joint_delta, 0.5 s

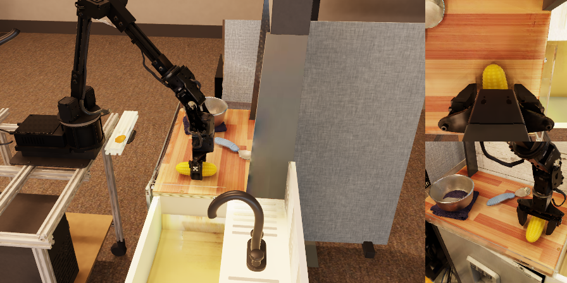R joints -16 17 28 1 44 -17, 287 -83 21, 1 0 -100, -1 -100 0, 56. Camera 387 -852 575, -7 84 -53, 100 9 0

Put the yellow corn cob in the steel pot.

R500496500500506501444
